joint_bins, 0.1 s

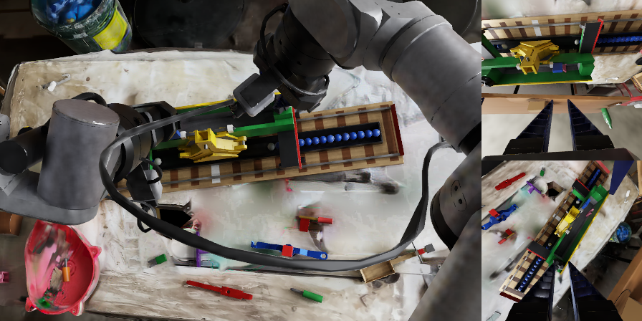R joints -63 -46 53 -70 89 -73 -14, 433 -127 174, -11 42 -90, 73 65 22, 27. L joints -88 38 -97 -113 -140 -77 -27, 410 61 193, 51 5 -86, -10 99 -1, 31. Camera 142 -205 855, 26 17 -95, 3 -99 -17

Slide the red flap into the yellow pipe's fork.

129 122 131 116 131 128 108 67 122 128 122 128 131 133 124 75
